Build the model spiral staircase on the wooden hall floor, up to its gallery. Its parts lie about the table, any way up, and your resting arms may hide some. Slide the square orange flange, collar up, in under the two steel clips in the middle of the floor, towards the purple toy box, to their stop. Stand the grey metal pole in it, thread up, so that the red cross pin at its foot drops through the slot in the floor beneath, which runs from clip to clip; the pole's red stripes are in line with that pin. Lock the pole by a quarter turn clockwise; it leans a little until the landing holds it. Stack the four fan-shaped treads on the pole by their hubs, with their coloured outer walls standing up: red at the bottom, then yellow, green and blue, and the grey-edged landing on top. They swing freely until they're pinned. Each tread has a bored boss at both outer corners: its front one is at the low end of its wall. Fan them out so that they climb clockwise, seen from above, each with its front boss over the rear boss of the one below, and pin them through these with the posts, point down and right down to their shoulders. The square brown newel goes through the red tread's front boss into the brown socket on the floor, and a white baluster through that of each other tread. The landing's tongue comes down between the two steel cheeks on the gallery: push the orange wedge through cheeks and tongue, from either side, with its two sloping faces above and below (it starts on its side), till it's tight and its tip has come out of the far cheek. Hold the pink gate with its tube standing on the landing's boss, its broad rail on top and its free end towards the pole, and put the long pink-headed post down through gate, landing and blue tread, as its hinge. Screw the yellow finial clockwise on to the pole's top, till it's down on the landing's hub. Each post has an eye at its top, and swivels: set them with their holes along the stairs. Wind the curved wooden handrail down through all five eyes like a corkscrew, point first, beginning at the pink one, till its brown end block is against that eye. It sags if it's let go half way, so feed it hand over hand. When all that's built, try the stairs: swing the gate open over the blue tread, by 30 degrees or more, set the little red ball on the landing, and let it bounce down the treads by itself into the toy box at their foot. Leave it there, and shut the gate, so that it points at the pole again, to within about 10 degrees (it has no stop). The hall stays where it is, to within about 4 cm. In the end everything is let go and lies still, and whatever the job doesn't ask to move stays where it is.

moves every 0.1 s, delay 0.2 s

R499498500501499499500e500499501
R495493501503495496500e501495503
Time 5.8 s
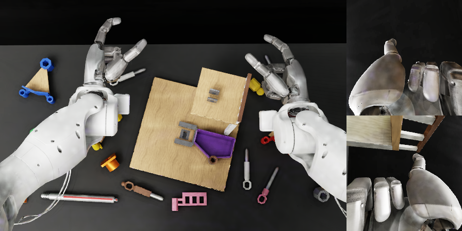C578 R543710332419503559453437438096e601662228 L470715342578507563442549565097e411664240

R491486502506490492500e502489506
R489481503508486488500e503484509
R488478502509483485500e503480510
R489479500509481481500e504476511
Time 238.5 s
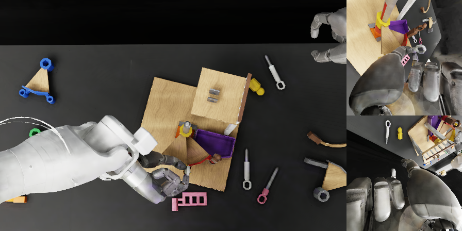C578 R570694331474597502491500400030e610629232 L500726264585546525528499404009e408642247

hold
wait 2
L499501500500500500514
hold
L499500499500500500515
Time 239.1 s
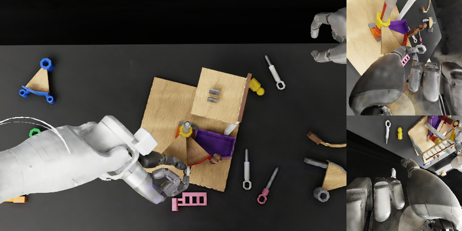C578 R570694331474597502491500400030e610629232 L500726264585546525528500404009e408642247

L499499500500500500507
L499499500500500499509
L499498500500500499507
L496497500
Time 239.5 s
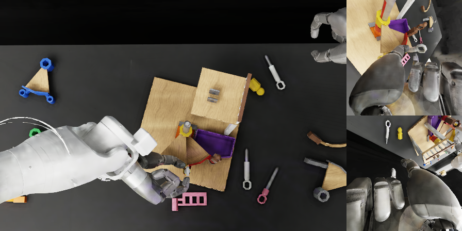C578 R570694331474597502491500400030e610629232 L500726264585546524528499404024e407642247

L494497499
L494497498
L494496498
L495496499
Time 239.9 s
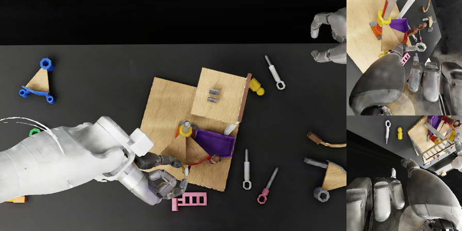C578 R570694331474597502491500400030e610629232 L497725263585546524528499404027e406641246

L496497500
L496498500
L497498500
L497498499
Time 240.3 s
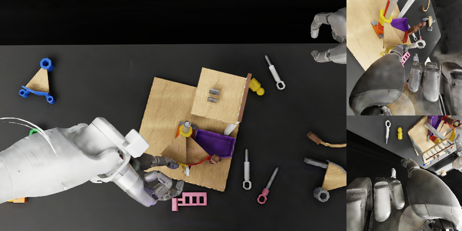C578 R570694331474597502491500400030e610629232 L496724263585546524528499404027e404640245

L497498499
L497498500
L498498499
L498498499
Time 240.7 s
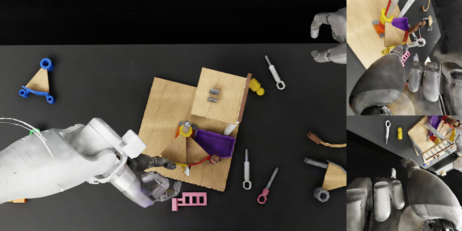C578 R570694331474597502491500400030e610629232 L494723262585546524528499404027e403639244

L497498500
L497498500
L497498499
L497498499
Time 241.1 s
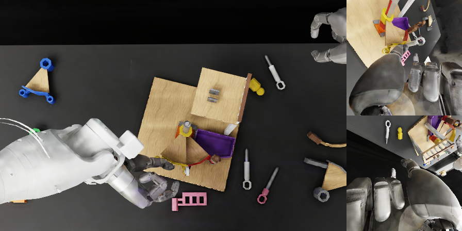C578 R570694331474597502491500400030e610629232 L493723262585546524528499404027e402639243

L497497500
L497497500
hold
hold
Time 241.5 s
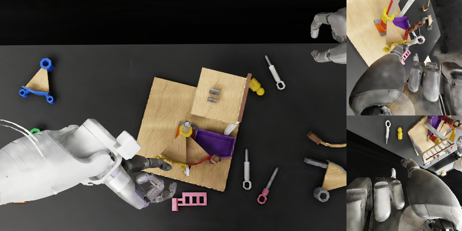C578 R570694331474597502491500400030e610629232 L492722262585546524528500404027e400639242

Le502496503
Le502496503
Le502496503
L500500500e500500500
L499501500501500501500e499500499
L497503500503501501500e499499499
L494504501504502502500e499499499
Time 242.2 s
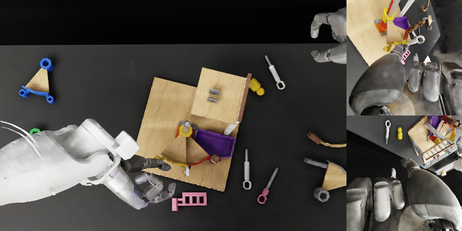C578 R570694331474597502491500400030e610629232 L491722262585546524528500404027e400639241

L492505502505503502500e498499498
L491506502507504503500e498499498
L490507502508504503500e497498498
L488508503509505503500e497498497
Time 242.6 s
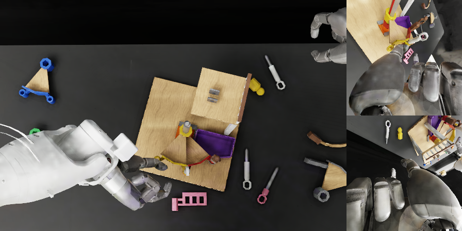C578 R570694331474597502491500400030e610629232 L488724262585547524523509403027e399639240

L486508504510506504500e496498497
L485508504511506504500e496498496
L484509504512507504500e495498496
L482509505512508505500e495498496
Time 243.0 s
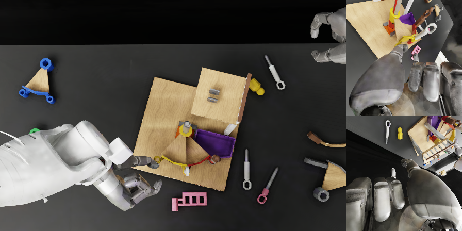C578 R570694331474597502491500400030e610629232 L482728263584548524513525404027e397638239

L481509506513508505500e495498495
L481509506514509505500e495497495
L480508506514510506500e495497495
L480507507514511506500e494498494
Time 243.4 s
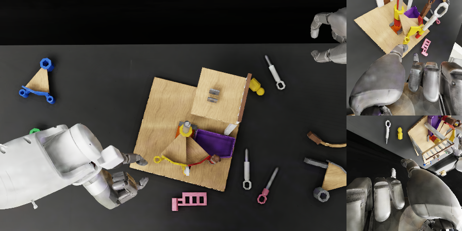C578 R570694331474597502491500400030e610629232 L474732265584550522498544410027e395637237

L480507507515512505500e494498494
L479507507515512505500e494497493
L479506507515513506500e494497493
L479505507515514506500e494497493
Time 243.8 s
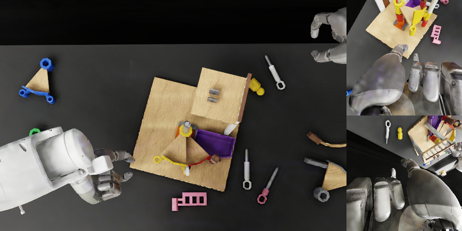C578 R570694331474597502491500400030e610629232 L464736269583553518475564428027e392636234

L479504507515514506500e494497492
L479503507515515506500e494497492
L480503506515516506500e494498492
L481502505515516507500e494498491
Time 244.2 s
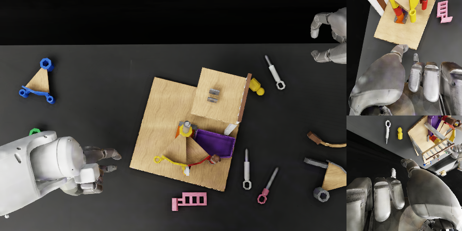C578 R570694331474597502491500400030e610629232 L456738271582557512456574449027e390635231

L481502505514517507500e494498491
L481501505513518507500e494498491
L482501503513518507500e494498491
L483501502513518507500e494498491
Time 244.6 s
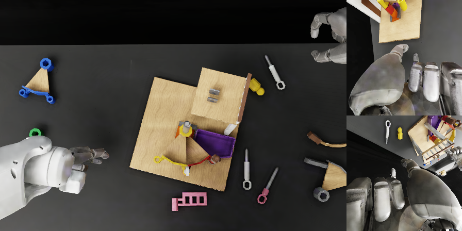C578 R570694331474597502491500400030e610629232 L447739274577563504438576481027e387634227

L483500502512518507500e494498491
L484500501511519508500e494498490
L484500500511519508500e495499490
L484500498510519508500e495498490
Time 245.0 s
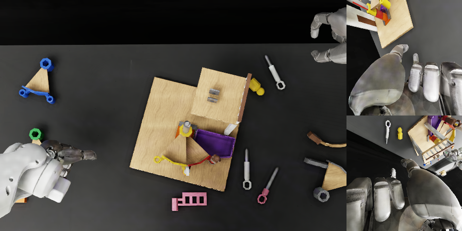C578 R570694331474597502491500400030e610629232 L439739275569572495429569515027e385633223

L485500498509519509500e495499490
L485501498509519509500e495500491
L485501497508519509500e496499491
L486500498508518509500e496499491
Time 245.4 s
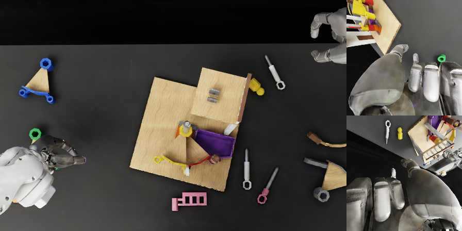C578 R570694331474597502491500400030e610629232 L432740274555582488430554546027e382633219

L486501497507518509500e496500490
L486501496506518509500e496500490
L486501497506517510500e496500490
L486500497506516510500e497500491
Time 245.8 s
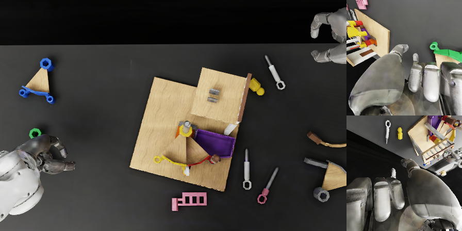C578 R570694331474597502491500400030e610629232 L426740273539591484440538570027e381633215

L487501496506516510500e497500491
L488500498505515509500e497501491
L487501497504514509500e497501492
L487501497505514510500e498500492
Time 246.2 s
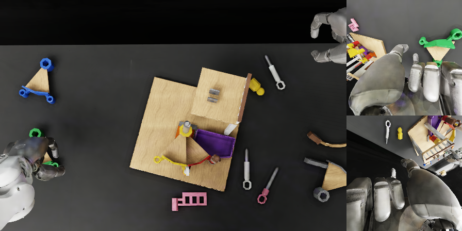C578 R570694331474597502491500400030e610629232 L420740272520597485455523586027e379633211

L489500498504513510500e498500492
L489499498503512509500e498501493
L489500498503512508500e498500493
L490499499504511508500e498501493
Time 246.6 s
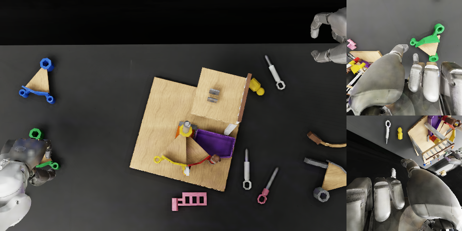C578 R570694331474597502491500400030e610629232 L414740271500599490473510596027e378633207

L491499499503509508500e498501494
L492499500502508508500e499501495
L492499500503508507500e499501495
L493500499502507506500e499501495
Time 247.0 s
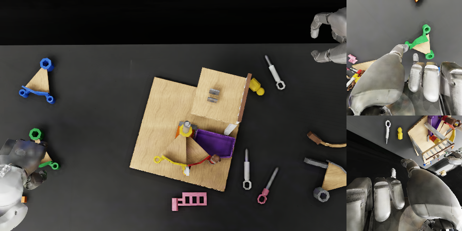C578 R570694331474597502491500400030e610629232 L411740271487599495487503599027e377633205

L495499500502506505500e499501496
L495499499502506505500e499500497
L496499500501505504500e499500497
L497499501501503503500e500501498
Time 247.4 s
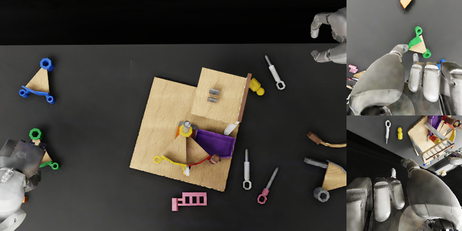C578 R570694331474597502491500400030e610629232 L408739271479598500495499600027e377634203

L498500500e500501499
L499500500500501501500e500500499
Le500500499
hold
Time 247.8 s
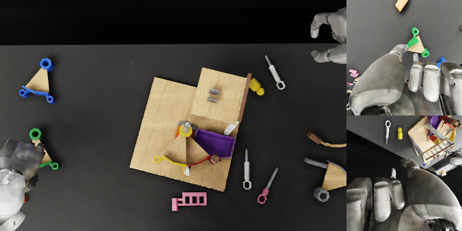C578 R570694331474597502491500400030e610629232 L408739271476597502499498600027e377634203

hold
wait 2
L498504499
L497507499500499500500
L498507499
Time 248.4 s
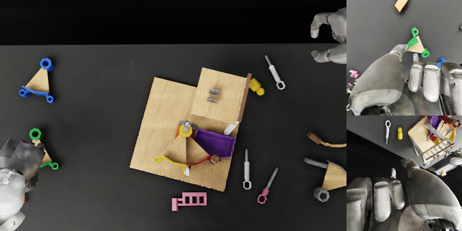C578 R570694331474597502491500400030e610629232 L407740271476597502499498600027e377634203

L498506499500499500500
L499503499
L499503499
L498505500
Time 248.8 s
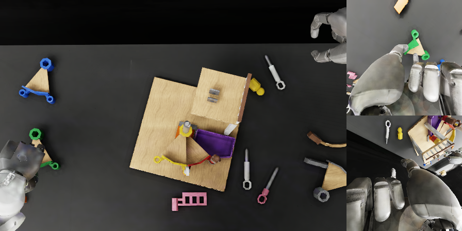C578 R570694331474597502491500400030e610629232 L407742270476597501498498600027e378634206

L498505500
L499504500500499500500
L499503500
L499503500e500504498
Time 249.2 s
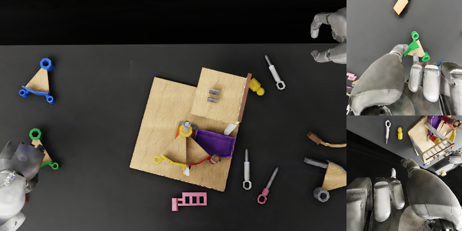C578 R570694331474597502491500400030e610629232 L406744270476597501497498600027e378634207

L499504500e500504498
L498505497
L499502500
L500502500
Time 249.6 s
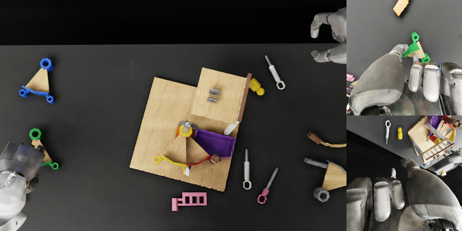C578 R570694331474597502491500400030e610629232 L406745270476597501497498600027e378635207

L500503500
L499504500
L499504500
L499503500
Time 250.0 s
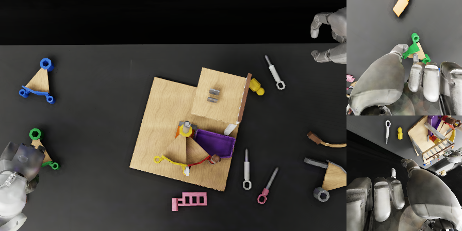C578 R570694331474597502491500400030e610629232 L405746270476597501497498600027e378635208

L499503500
L499502500500499500472
L499500501500499500472
hold
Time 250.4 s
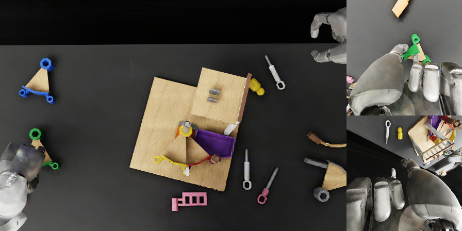C578 R570694331474597502491500400030e610629232 L405748270476597501497498600005e379636209

hold
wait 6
L500494500
L500487500
L500469500
